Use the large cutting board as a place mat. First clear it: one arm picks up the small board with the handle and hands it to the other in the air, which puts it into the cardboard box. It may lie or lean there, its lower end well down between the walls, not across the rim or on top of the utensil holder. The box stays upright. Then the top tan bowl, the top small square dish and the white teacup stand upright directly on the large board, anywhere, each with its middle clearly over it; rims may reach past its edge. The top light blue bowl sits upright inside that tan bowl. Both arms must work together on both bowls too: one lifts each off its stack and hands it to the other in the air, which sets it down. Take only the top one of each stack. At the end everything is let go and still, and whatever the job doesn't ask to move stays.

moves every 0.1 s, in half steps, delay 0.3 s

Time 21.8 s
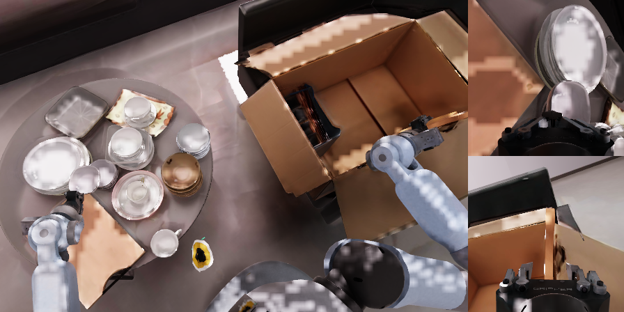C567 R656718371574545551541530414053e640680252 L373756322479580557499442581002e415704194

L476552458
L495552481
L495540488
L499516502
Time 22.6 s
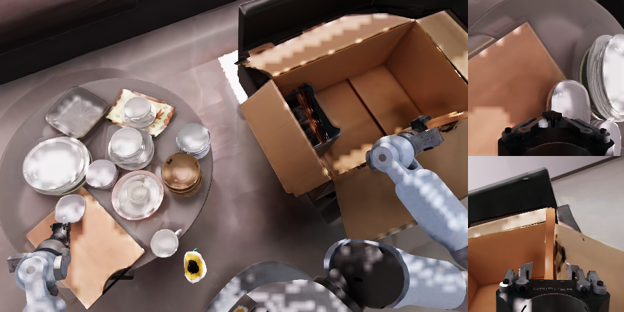C567 R656718371574545551541530414053e640680252 L365768306476580555495442581002e417707181

L499494502
L499494502
hold
hold
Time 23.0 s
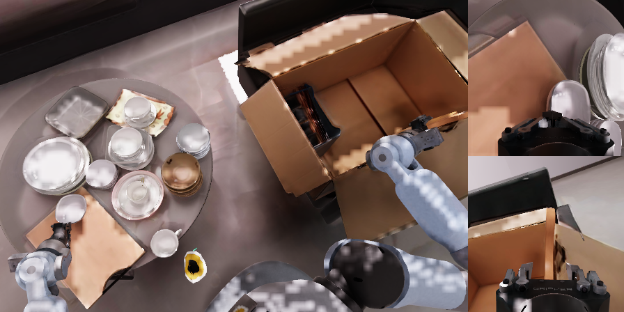C567 R656718371574545551541530414053e640680252 L365768306477580556495442581002e418708181

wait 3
L500506500
L500510500
L502514501500498500499
L502516501
L502516501
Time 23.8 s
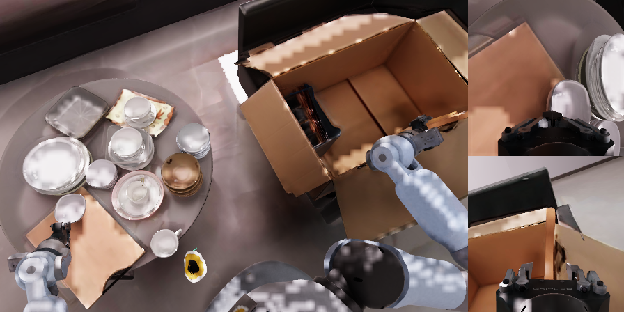C567 R656718371574545551541530414053e640680252 L365768307476580556495442581002e418708181

L500516500
L503510499499500502522
L504510498499500502522
L504506498500500500517
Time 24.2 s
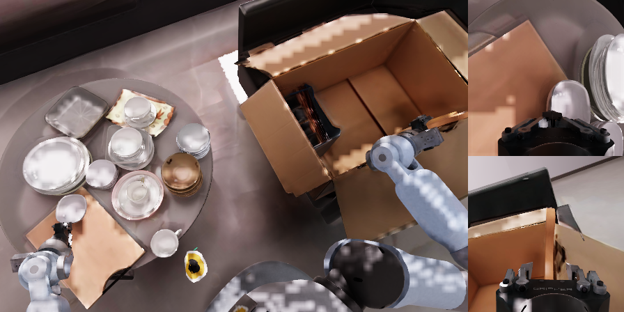C567 R656718371574545551541530414053e640680252 L364770307475579556495441581004e418709181

L501504498500500500505
L501504498
L501504498
L501504498
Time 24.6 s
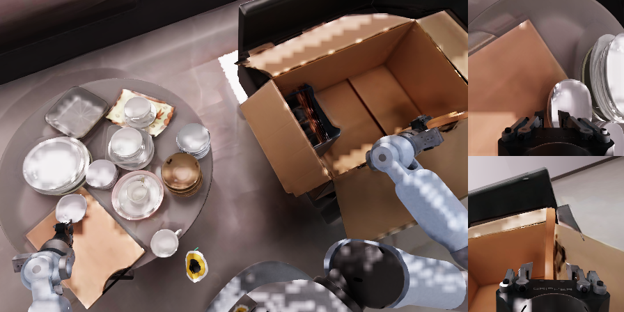C567 R656718371574545551541530414053e640680252 L365771307475579556495441581023e419709181

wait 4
R488496500503496499500 L499498497
R478490499508494498500 L501494494
R447482495518488497500 L505486491
R421476496526480494500 L507478488
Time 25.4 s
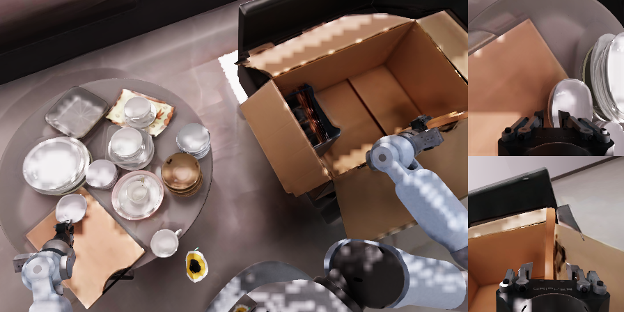C567 R656717371573544552542531415053e640680251 L365771307475579556495441581023e419709181

R392470496534474492500 L508468482
R379464493540472491500 L510462478
R370468494538468494500e453572434 L518462476500502500500
R370472494535468495500e438590427 L523464476499506502500
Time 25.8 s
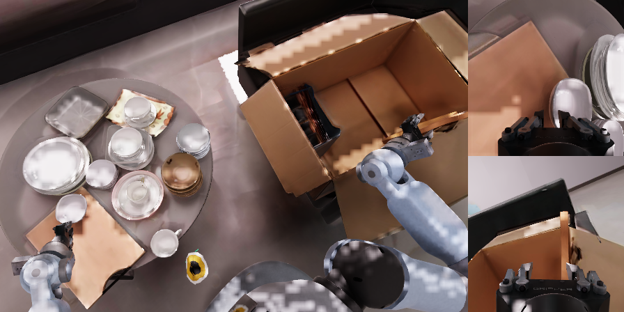C567 R642710372568526568554544429053e637683244 L366768304475579555495442581023e418708177

R370478494532468497500 L535474476496510507500
R369480499527464497500 L543482477495512509500
R371488500520462498463e459538458 L558490476492516509500
R371494500515462497463e454544455 L563494474490520513500
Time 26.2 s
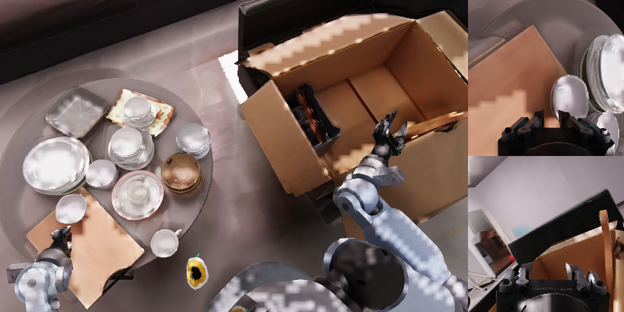C567 R612700371547497588573557462053e629693232 L371761297475580555500443582023e418706170

R375498500512462500473 L571494474490522513500e512500468
R373500503508460498491 L571494472490522513500e512502468
R372510505501458498500e498506503 L571492474492522514500
R371516504495456497500e493510500 L570492471490522513500
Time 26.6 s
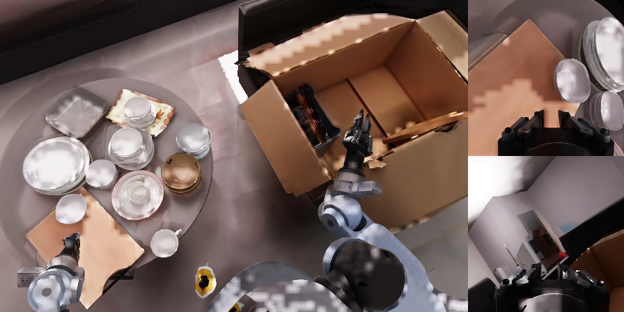C567 R588698372523486596581558489018e625697228 L382760292475581553514449585023e418705164

R378518504491458499500 L572494470489522512500
R373520503488456497500 L570492471490522513500
R371528495481456496500e519496543 L571494472492522514500
R373532492479458497500e514502545 L572496470490522513500
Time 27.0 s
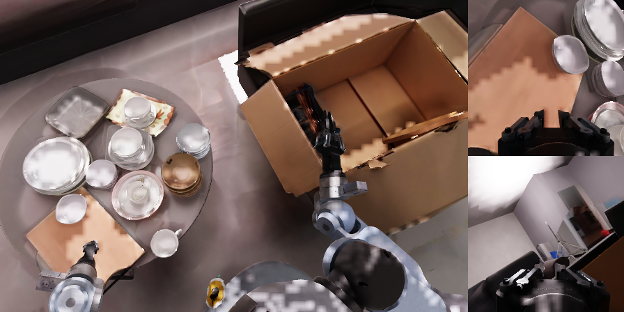C567 R557701373487489599581556517017e628696233 L396758285474582550533459585023e419703157

R378530488476460498500 L575494469489522512500
R379538481471460497500 L570492471489522515500e509500484
R383544474467464497500 L571494472490522513500e510504487
R388548470464466495500 L576496472491522511500
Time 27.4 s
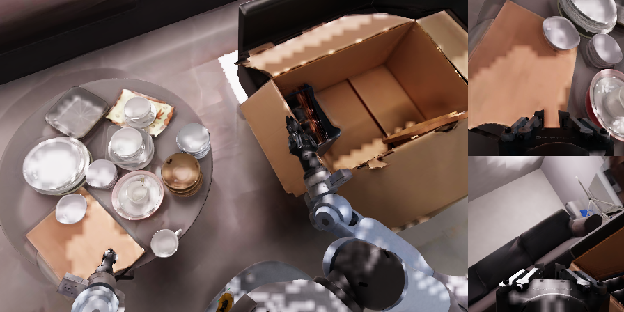C567 R531710371457508590575558531017e632695246 L410757279473583548549469581023e420701153

R394558464458470492500 L571500481491520511500
R398562460455472490500e479532596 L570508487491518511500
R403564456452472491500e466536600 L568516502493516508500
R408566459452476491500 L567522508495512504500
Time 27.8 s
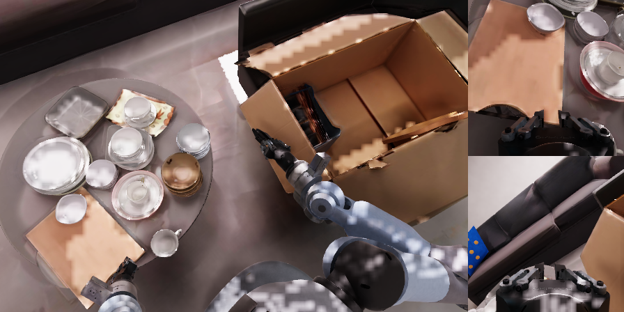C567 R508722364438535570570564530017e632697265 L423757274471584546563480575023e422703153

R412572461453476489500 L551524515496508502500
R411572458453476489500 L543528518
R427564467460480489500 L527524518
R435554472467482490500 L521520516
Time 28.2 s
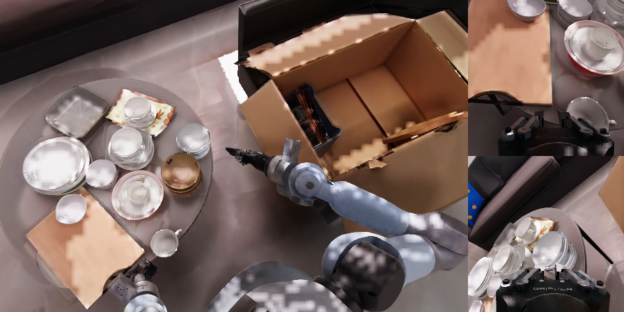C567 R488737353430560539570569519017e624702286 L434761276471584546569485571023e424708157

R456540484476488493500 L512512511
R473526494485494494500 L509508508e493498512
R491514495493498496500 L502504504e492494507
R498504496
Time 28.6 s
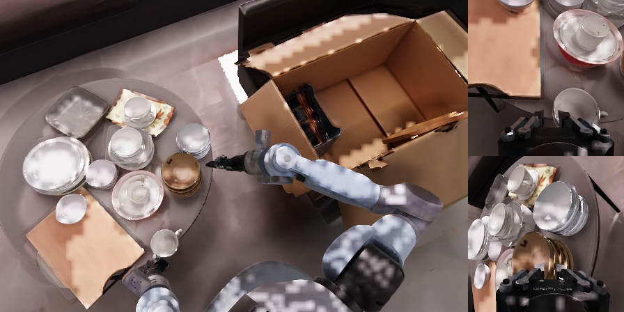C567 R476747348430570518572569512017e614705301 L438765278472584546569485571023e425711161

R500504496
hold
hold
hold
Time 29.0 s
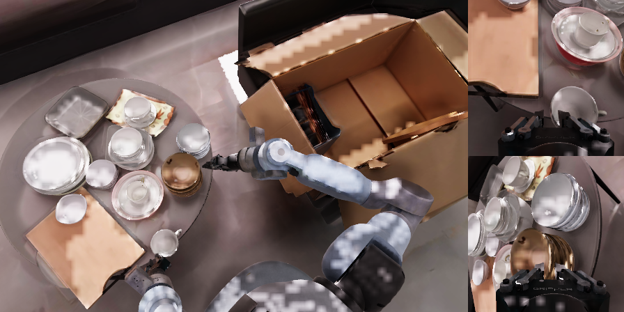C567 R475748347431570516572568511017e612706303 L438765279471584546569485571023e425711162

hold
L499510506
L497520512
L497528517503502499500
L495532520
L493534512
L496528511
L499514506498500499477
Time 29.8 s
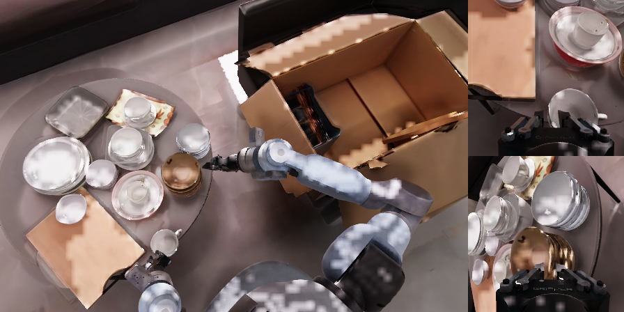C567 R475748347431571516572568511017e612707303 L436770282472584547569484570023e425712163

L502506501498500499477
L502500501500500500487
hold
hold
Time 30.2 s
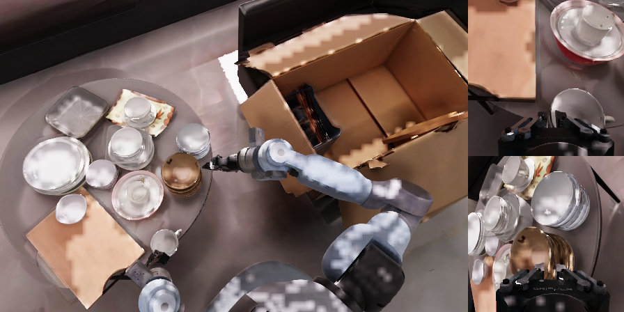C567 R475748347431571516572568511017e612707303 L436773283472584546569484570004e426713164

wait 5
L500486500
L500472500
L494440503
L484416504
L452424503503496502497
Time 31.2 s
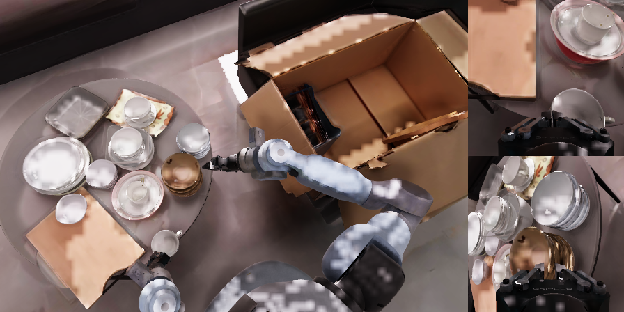C567 R475748347431571516572568511017e612707303 L437770283473585545569484571004e424712164

L425446498502492504497
L387474488501488503497
L366486485502488504497
L354492481500486504497
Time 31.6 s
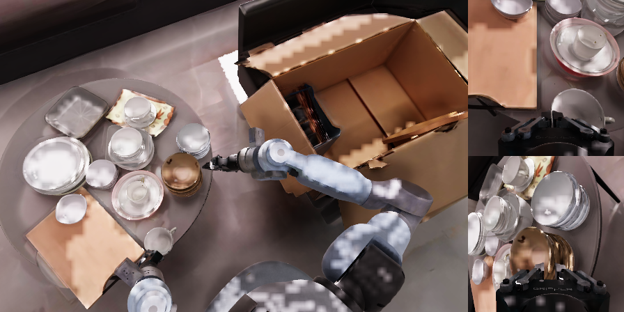C567 R475748347431571516572568511017e612707303 L427759282472585545567484572004e421707162

L367494483499486502497
L394510488501488503497
L421530489501492503497
L463538492e494488494
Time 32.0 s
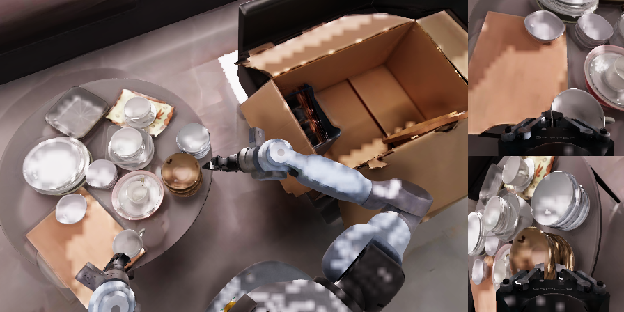C567 R475748347431571516572568511017e612707303 L404758279468584543561484577004e418701158

L482536492e497492498
L494518499
L496504500
hold
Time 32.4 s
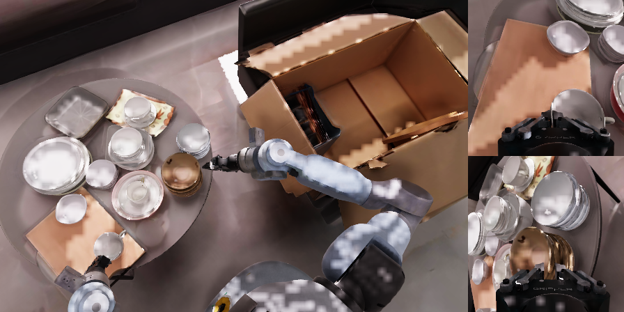C567 R475748347431571516572568511017e612707303 L394765278465584542559485579004e417698156

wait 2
L497502501
L497508501
L500512500
L503514499
L500514500
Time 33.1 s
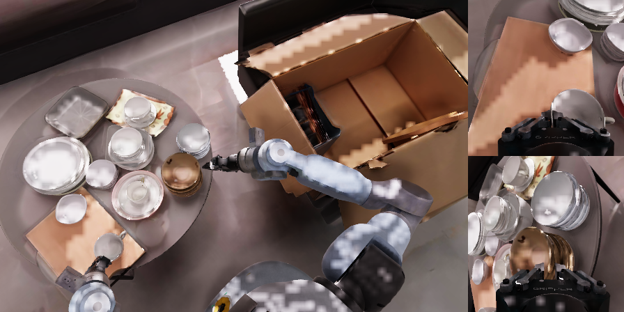C567 R475748347431571516572568511017e612707303 L394766278465584542559485579004e417698156

L500512500
L501510498500500500520
L502510497498500499520
L503508495498500499516
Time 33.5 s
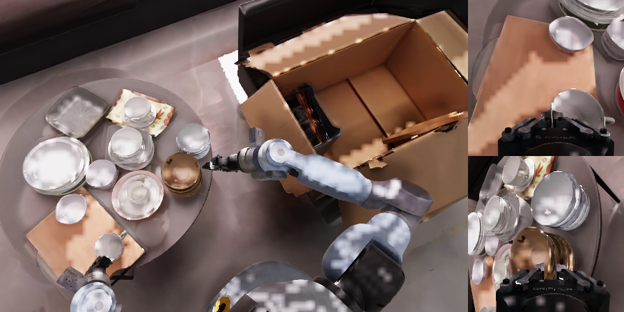C567 R475748347431571516572568511017e612707303 L393767279465583543559484579004e417699156

L502504497
L501504498
hold
hold
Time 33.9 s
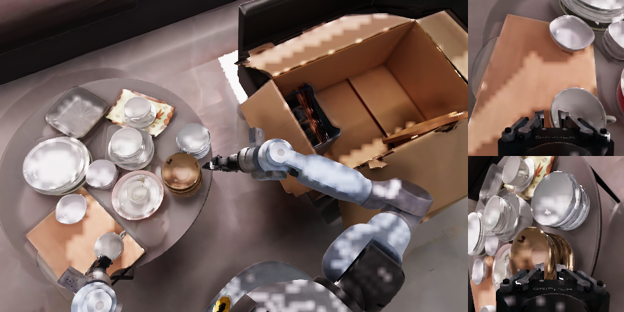C567 R475748347431571516572568511017e612707303 L394768278465583542559485579023e417699156

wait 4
R493510505497500501500 L505492496
R485518510496500502500 L508482491
R479526513 L513464482
R472528512498502503500 L516450477
R474524508 L513456482
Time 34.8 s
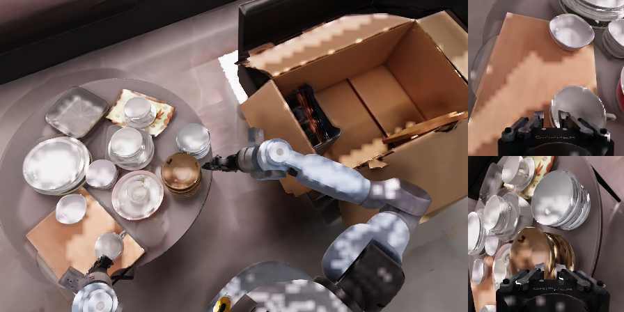C567 R474750348431571515572568510017e610708303 L395767277465584542559485579023e417698155

R477522508e484504512 L509468489
R485510505499500502484e493498512 L503482495
R497502505500500500484 L498492499
R500498504499500502492 L496496500
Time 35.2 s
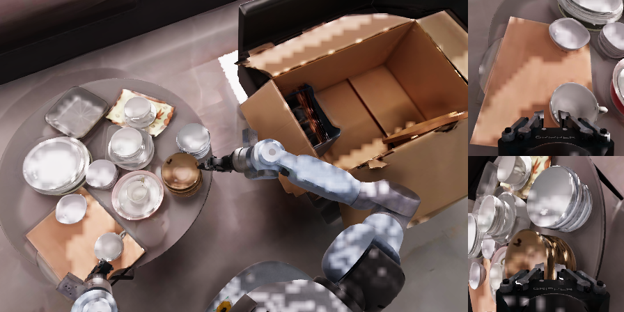C567 R469755349430570515571569509017e606711303 L398760273465584542559485579023e417695152

L496496500
L496496500
L496496500
L497496501
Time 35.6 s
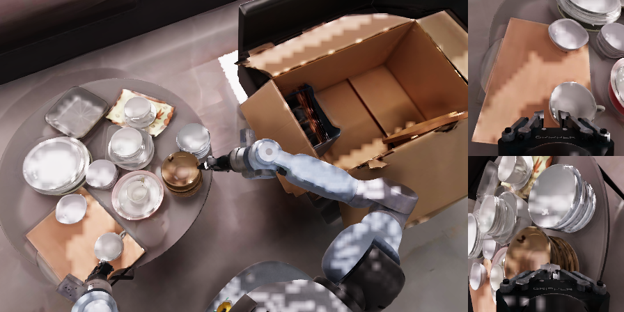C567 R469755349430570514571570509001e606711305 L398759273465584542559485579023e417695152

hold
hold
hold
hold
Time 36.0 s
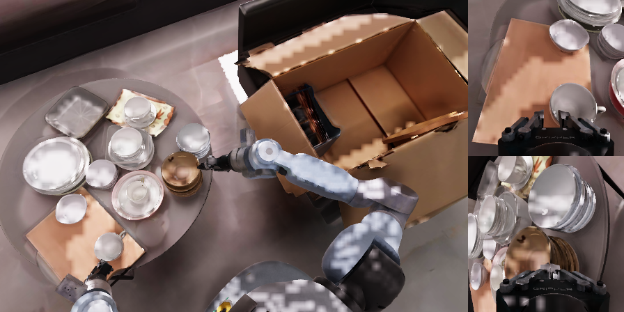C567 R469755349430570514571570509001e606711305 L398759273465584542559485579023e416695152

hold
R500486500 L503488506502500497500
R500472500 L507478511504498493500
R497436498 L512448528510498487500
R489402498 L523428541515496481500
R461404487505494503500 L528406564521494475500
R439424474505490503500 L540402578525494468500
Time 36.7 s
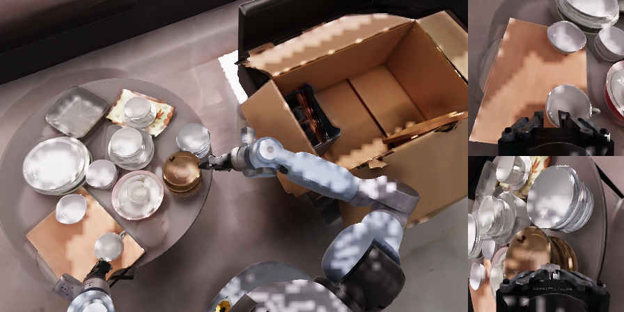C567 R470752349431571513572569507001e605710307 L400755276470585544557478580023e416694153

R404454450503484502500 L543408594529492466500
R380470440503480502500 L547426599528490463500
R383480442502482501500 L547450594524492466500
R398482453502484501500 L541468586521494471500
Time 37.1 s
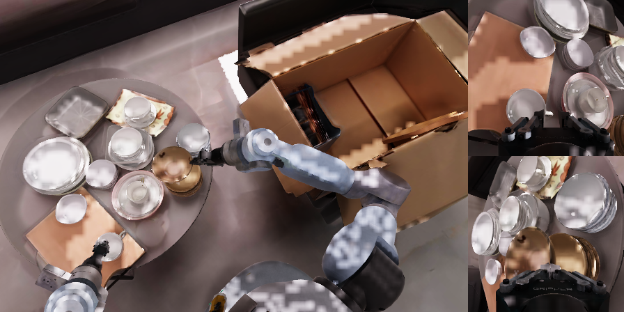C567 R459738345430571511572568513001e595711313 L409736291487581557545453576023e414696160

R428486468502488501500 L529486558514496480500
R455488479502494501500 L519494536510496487500
R479492493 L508498518504498493500
R490490494 L504504505
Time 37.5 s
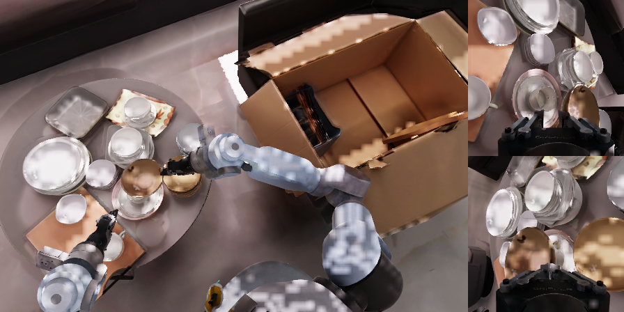C567 R439736335429571503569569522001e578716317 L418728307500573569530434569023e415702169

R497492498
R497492498
R497492498
R497492498
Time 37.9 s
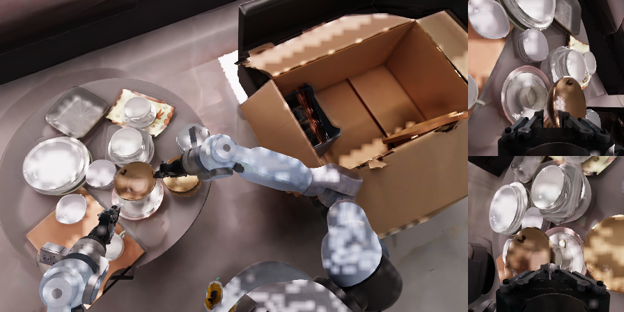C567 R437736334429571504570568522001e573717318 L419728310502571570527432569023e415704172

R498492496
R498494496
R498496499
hold
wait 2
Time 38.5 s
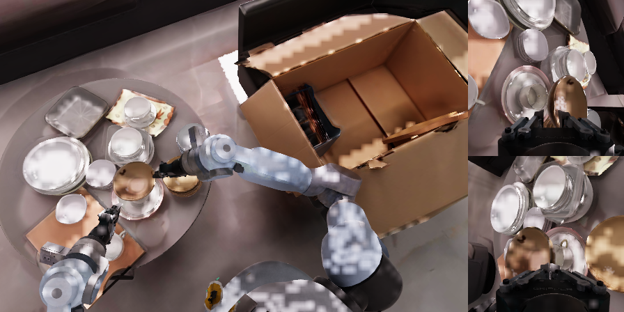C567 R437735334429570504569569523001e573717318 L419728310502571570527432569023e415704173

L502504508497500498500
L503508515494500499500
L503512532489500496500
L503518543483498493500
L501520542489498496500
L498522531
